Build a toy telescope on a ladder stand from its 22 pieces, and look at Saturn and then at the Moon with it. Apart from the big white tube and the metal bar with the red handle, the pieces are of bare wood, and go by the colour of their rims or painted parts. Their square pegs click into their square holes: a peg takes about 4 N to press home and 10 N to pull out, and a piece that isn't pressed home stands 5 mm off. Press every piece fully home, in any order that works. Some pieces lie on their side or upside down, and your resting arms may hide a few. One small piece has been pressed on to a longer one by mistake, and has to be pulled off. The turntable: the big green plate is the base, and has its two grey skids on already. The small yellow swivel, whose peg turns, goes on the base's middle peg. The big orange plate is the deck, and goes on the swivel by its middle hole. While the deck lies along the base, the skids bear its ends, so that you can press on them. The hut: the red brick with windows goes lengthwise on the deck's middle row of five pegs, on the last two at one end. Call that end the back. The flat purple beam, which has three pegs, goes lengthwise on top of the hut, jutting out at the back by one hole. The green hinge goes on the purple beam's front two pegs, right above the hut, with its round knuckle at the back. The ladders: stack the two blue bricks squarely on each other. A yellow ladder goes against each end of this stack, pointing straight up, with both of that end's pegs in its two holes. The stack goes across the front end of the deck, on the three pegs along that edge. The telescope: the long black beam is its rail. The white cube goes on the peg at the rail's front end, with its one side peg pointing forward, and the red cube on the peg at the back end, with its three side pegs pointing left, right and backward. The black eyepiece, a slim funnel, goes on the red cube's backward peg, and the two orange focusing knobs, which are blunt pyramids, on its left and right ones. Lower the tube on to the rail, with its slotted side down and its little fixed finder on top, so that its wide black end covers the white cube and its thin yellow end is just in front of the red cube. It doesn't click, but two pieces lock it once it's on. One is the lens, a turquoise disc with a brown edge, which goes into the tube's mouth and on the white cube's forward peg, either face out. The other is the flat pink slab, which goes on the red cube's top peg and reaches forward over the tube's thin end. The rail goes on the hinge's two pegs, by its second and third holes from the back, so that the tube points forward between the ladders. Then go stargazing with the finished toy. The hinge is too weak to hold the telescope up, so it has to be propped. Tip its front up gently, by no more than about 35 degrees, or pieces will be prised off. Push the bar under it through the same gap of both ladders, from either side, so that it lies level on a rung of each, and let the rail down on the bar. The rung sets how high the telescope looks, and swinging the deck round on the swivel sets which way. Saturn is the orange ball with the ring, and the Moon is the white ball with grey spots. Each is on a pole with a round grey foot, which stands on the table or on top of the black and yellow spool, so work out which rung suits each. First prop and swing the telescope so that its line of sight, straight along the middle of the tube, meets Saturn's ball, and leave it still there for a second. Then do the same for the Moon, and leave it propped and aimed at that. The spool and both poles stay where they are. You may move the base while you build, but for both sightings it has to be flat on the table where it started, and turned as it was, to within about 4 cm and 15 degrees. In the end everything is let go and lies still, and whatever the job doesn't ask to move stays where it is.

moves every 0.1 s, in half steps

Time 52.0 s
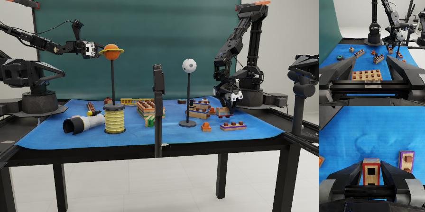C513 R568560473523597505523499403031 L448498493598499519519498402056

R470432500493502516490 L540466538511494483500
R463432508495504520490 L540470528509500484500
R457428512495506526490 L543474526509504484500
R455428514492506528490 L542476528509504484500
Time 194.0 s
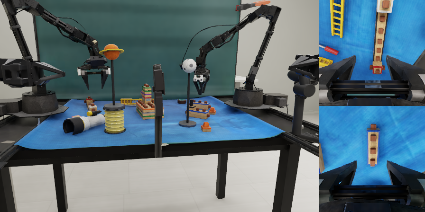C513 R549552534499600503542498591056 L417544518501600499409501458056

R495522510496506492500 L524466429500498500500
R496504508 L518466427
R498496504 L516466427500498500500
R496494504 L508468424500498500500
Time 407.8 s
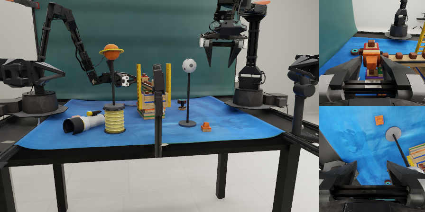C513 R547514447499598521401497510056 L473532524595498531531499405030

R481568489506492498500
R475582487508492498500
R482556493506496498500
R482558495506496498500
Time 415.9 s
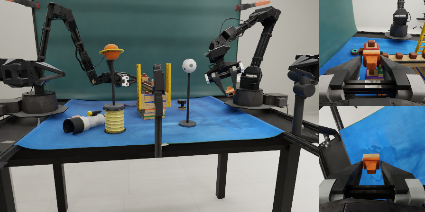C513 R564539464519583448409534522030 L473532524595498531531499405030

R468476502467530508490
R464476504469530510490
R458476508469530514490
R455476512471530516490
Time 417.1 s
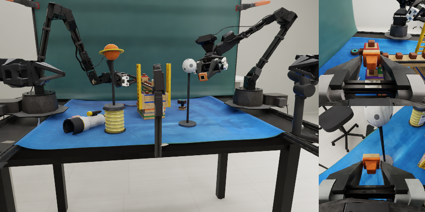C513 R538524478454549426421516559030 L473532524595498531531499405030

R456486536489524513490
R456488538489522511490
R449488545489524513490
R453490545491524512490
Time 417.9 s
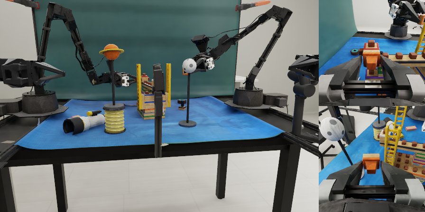C513 R523520495428534440438507578030 L473532524595498531531499405030

R434496564497522512490
R434498564497522512490
R432502564497520510490
R432508564498520508490
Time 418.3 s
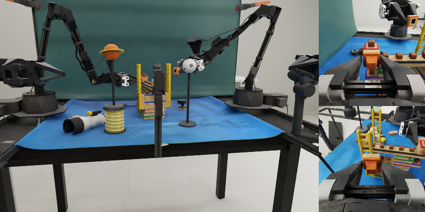C513 R512521505419530449447503585030 L473532524595498531531499405030

R434510564498518506490
R436514565498518506490
R436518565500518506490
R438520565502518506490
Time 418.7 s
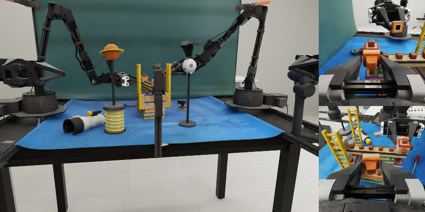C513 R502525516414528458456501590030 L473532524595498531531499405030

R443524561502516504490
R449522553500514504490
R455520548500512504490
R462514538500510504490
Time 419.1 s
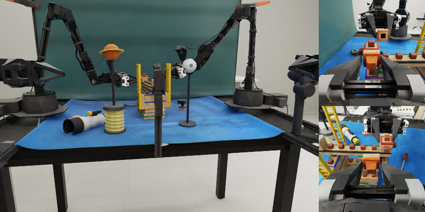C513 R495529524411527464463499593030 L473532524595498531531499405030

R472510530500508502490
R475506523500506502490
R475504519500506504490
R475504515502506504490
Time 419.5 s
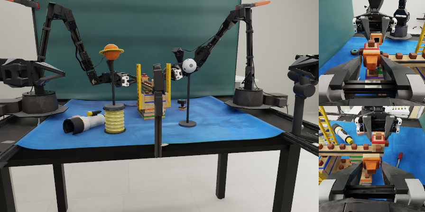C513 R492531528409527468467499594030 L473532524595498531531499405030

R477502511
R479502509
R480502505
R480502505500502502490
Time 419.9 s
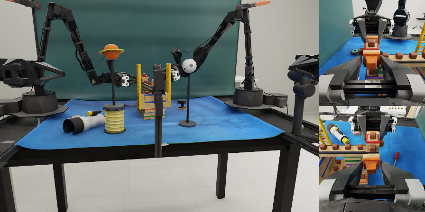C513 R489532530409527470469498595030 L473532524595498531531499405031

R484500501
R488496497
R490496495
R492496496
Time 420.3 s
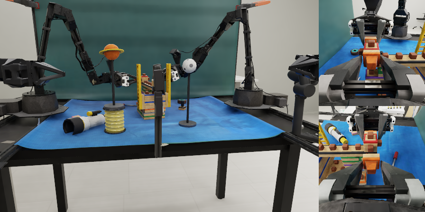C513 R488533531408527471470498595030 L473532524595498531531499405031

R492496496
R494496496
R494496498
R498496498
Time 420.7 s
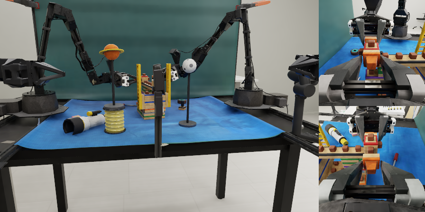C513 R487532530408527471469498595030 L473532524595498531531499405031

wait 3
R494500498
R488500495498500498490
R484498493
R482498493496498498490
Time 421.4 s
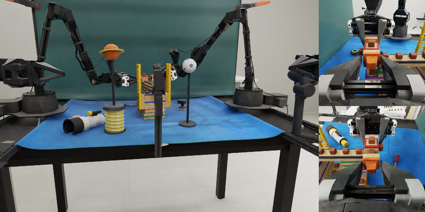C513 R486532529408526470468499595030 L473532524595498531531499405031

R486500497
R490502499
R492502500
R492502498
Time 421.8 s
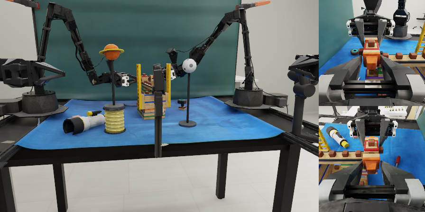C513 R484532529409526469468500595030 L473532524595498531531499405031

R494504500
R496502500
hold
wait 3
R494500500
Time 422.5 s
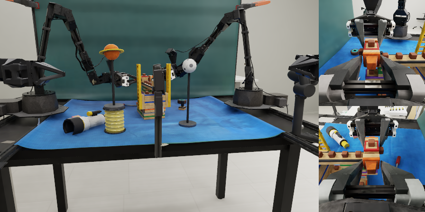C513 R483532528409527469468500595030 L473532524595498531531499405031

R490500495
R492500498
hold
hold
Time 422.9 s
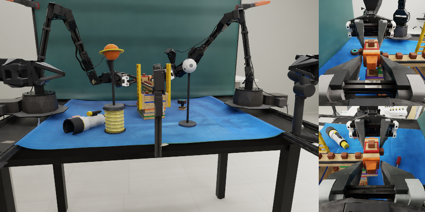C513 R482532528409527469468500595030 L473532524595498531531499405031

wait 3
R496500498
R494498498
R490500497
R488500495
R488500495
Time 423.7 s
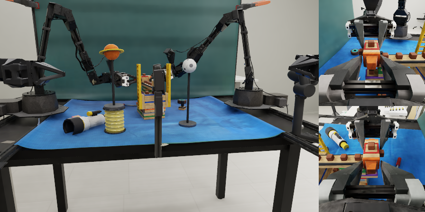C513 R481532528409527469468500595030 L473532524595498531531499405031

R488498495
R486500493
R482500491
R485498489
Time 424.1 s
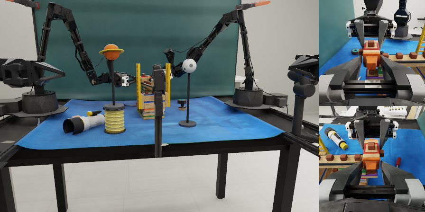C513 R480532528409527470469501595030 L472532524595498532532499405031

R487498489 L504498496
R489498489 L506498496
R489498489 L506498496
R489500489 L506498494
R489498489 L506498494
R495498490 L506498494
R500498492 L506498494
R504498496 L506498494
R508498496 L506496494
R508500496 L506496494
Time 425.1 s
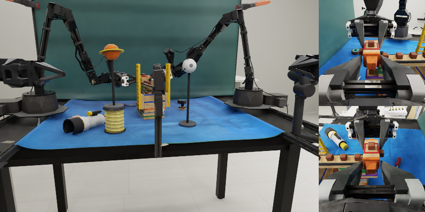C513 R480532528409527469468501595030 L472532524595498532532499405030

R506498496 L506498496
R506500496 L506498496
R506498496 L504496496
R504498498 L504498496
R506498498 L504498496
R506500496 L504498496
R504498496 L504498496
R504498496 L504498496
R506498498 L504500496
R504498496 L504498498
R506500498 L504498496
R504498498 L502498496
R506498498 L504498496
R504498496 L504498496
R506498498 L504498496
R506498498 L504498496
R504498496502500500514 L504498496502502498514
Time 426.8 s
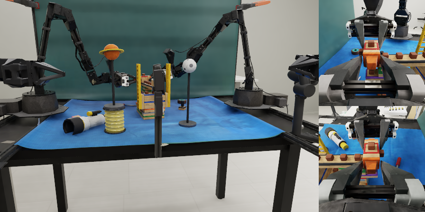C513 R480532528409527469468501595032 L472532524595498532532499405032

R504498498502500500513 L504498496502502498513
R506498498502498500509 L502500498500500500509
R506496500 L498500508
R504498502 L496502506
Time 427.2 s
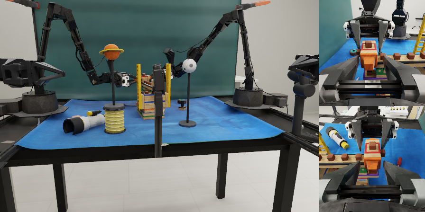C513 R481532527409527469467500595042 L473532523595498530530500405042

R504498502 L496500506
R504500502 L496500506
R514496509 L480502503
R523490517498502502500 L464504498
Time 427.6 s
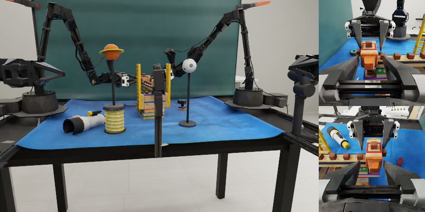C513 R482532527409527468467500594042 L472532523595498530530499405042

R535490522 L452504493
R541490524 L450496491500498502500
R549494519502496498514 L457490488498498504500
R557502517506492496514 L461486486498500506500
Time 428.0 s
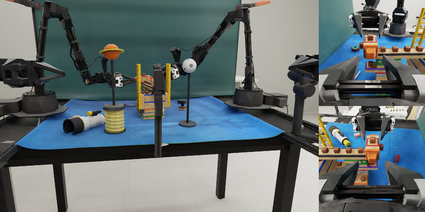C513 R490530530409527467466498594051 L465532521595500531531499405042

R567514512510486495508 L469490488495500510514
R576522506512480495500 L474490493495500510514
R570524504510480495500 L480494495495500510508
R570528502510478493500 L480494495495498512500
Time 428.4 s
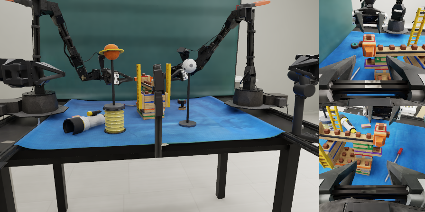C513 R502532532414532460455492589056 L462530519595506530530499405055

R572534498511474491500 L478494493495498514500
R568534498509476490500 L480494493495498514500
R566544502507474488500 L484496497495496520500
R564554502507468486500 L486498497492494528500
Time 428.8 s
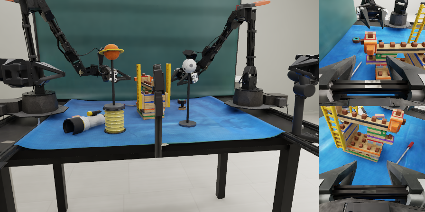C513 R514538531424539449441489580056 L459529519593517532533500405055

R544544502503476488500 L490498497495496520500
R538550508501474488500 L498498496497500510500
R539562514503468486500 L502496500
R541570520501468486500 L504494500
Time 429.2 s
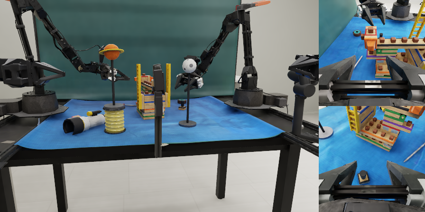C513 R522547532437545437427492567056 L458530518591524532533500406055

R533566524501472488500 L502494500
R525556519499476490500 L502492500
R515538513498484492500 L502494500
R513532511498488494500 L502496500
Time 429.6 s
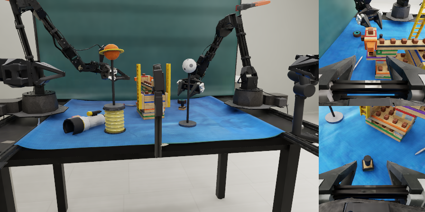C513 R526555535449549429418496557056 L458529518592524532533500406055

R511532511498488494500
R509530511498490496500
R509526511498492496500
R508524508498492496500
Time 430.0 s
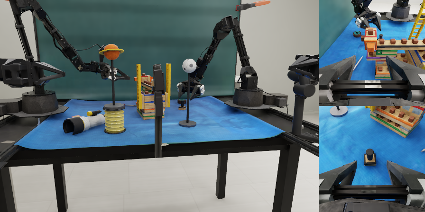C513 R528558536454550426414498552056 L458529519592524532533500406055

R508524508498492496500
R508524506498494496500
R508522506498494496500
R506518506
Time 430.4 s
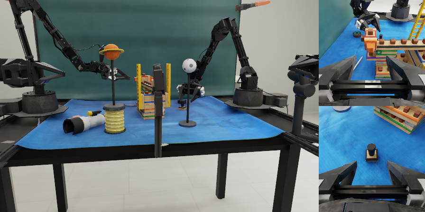C513 R529561537458550424412499548056 L459529518592524532533500406055

R504512504
R500508504
R500508504
R500508502
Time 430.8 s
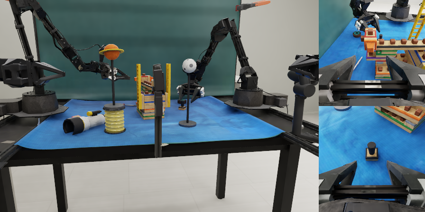C513 R529562537459550424412499547056 L459529518592524532533500406055

R502504502
hold
hold
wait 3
R491510485502500502495 L522506509
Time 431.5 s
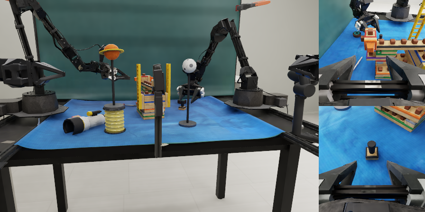C513 R529563537459550424412499548055 L459529519592523532533500406055

R485518475502500502495 L537508518
R486518469 L539512516498500502500
R488518461 L535512514
R490518461 L531512512
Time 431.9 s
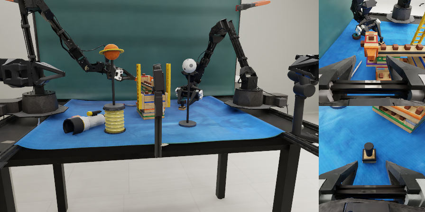C513 R526565534457551425412497548052 L465530521592524532533499406055

R490516465 L528514510
R493512474 L520510505
R495510478 L516508505
R497510478 L516508505
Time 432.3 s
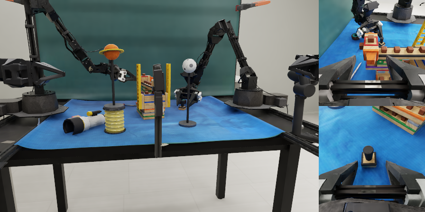C513 R525567532457551425412497548052 L469531522592524532533499406055

R495510476 L516506507
R497510474 L518506507
R498510472 L516508507
R499508478 L512506505
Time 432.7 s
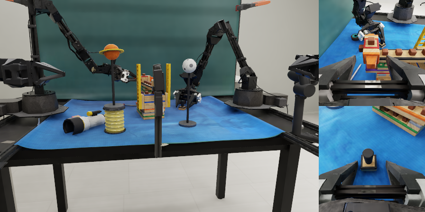C513 R523569529457551425412497548052 L471532523592524532533499406055

R501504484 L506504502
R503504488
R503502488
R503502488
R503502488
R503500490
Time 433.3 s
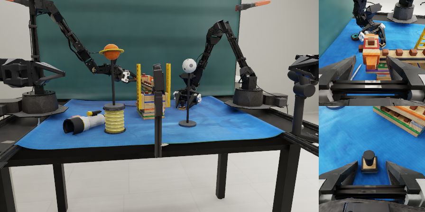C513 R523569528458550425412498548052 L472532524592524532533499406055

R502500494
hold
hold
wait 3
R500500500500500500468 L500500498500500500465
